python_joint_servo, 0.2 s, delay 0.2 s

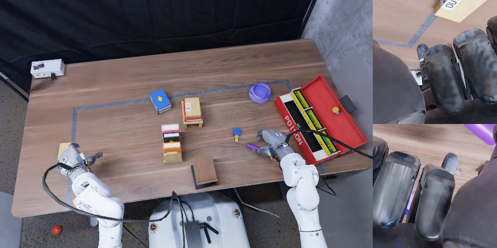R joints -82 -7 8 -128 -75 -9 45, 442 -286 45, 9 15 -98, -85 53 0, 44, tips -56 -138 240, -52 -192 241, -25 -147 137, -3 -149 134, 15 -155 126. L joints 71 15 0 -128 81 52 -45, 495 388 126, 25 -10 -96, 42 91 2, 81, tips -84 120 227, -86 217 227, -35 153 129, -16 156 127, 5 164 120. Camera 117 77 1038, 43 -8 -90, -18 -98 0
right.servo_j([-1.434, -0.125, 0.144, -2.235, -1.317, -0.152, 0.777])
right.gripper.move(0.044)
right.move_thumb(-0.056, -0.138, 0.240)
right.move_index(-0.052, -0.192, 0.241)
right.move_middle(-0.025, -0.147, 0.137)
right.move_ring(-0.003, -0.149, 0.134)
right.move_little(0.015, -0.155, 0.126)
left.servo_j([1.238, 0.258, -0.002, -2.236, 1.412, 0.903, -0.781])
left.gripper.move(0.081)
left.move_thumb(-0.084, 0.120, 0.227)
left.move_index(-0.086, 0.217, 0.227)
left.move_middle(-0.035, 0.153, 0.129)
left.move_ring(-0.016, 0.156, 0.127)
left.move_little(0.005, 0.164, 0.120)

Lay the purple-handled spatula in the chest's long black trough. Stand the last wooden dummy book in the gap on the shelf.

right.gripper.move(0.047)
left.servo_j([1.195, 0.211, -0.063, -2.109, 1.351, 0.921, -0.661])
left.gripper.move(0.084)
left.move_thumb(-0.084, 0.121, 0.228)
